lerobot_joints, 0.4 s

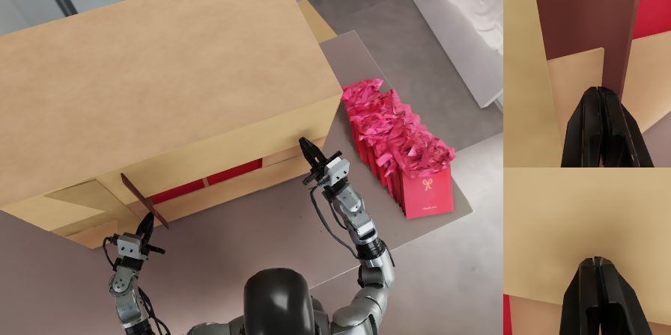R joints -49 -37 4 -9 48 14 11, 406 -85 298, 78 54 32, 57 -82 0, 0. L joints 6 46 37 -12 -49 15 -38, 293 291 155, 94 -34 -4, -34 -94 -1, 0. Camera 47 50 1117, 35 -2 -94, -6 -100 -1
{"right_j1.pos": -49.2, "right_j2.pos": -36.7, "right_j3.pos": 4.4, "right_j4.pos": -8.5, "right_j5.pos": 47.6, "right_j6.pos": 13.9, "right_j7.pos": 10.6, "right_grip.pos": 0, "left_j1.pos": 6.1, "left_j2.pos": 45.8, "left_j3.pos": 36.7, "left_j4.pos": -12.0, "left_j5.pos": -49.1, "left_j6.pos": 15.2, "left_j7.pos": -37.8, "left_grip.pos": 0}

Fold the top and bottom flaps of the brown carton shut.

{"right_j1.pos": -47.1, "right_j2.pos": -38.0, "right_j3.pos": 3.0, "right_j4.pos": -12.0, "right_j5.pos": 49.2, "right_j6.pos": 15.0, "right_j7.pos": 9.8, "right_grip.pos": 18, "left_j1.pos": 8.4, "left_j2.pos": 45.4, "left_j3.pos": 39.2, "left_j4.pos": -13.0, "left_j5.pos": -50.0, "left_j6.pos": 14.9, "left_j7.pos": -39.3, "left_grip.pos": 18}
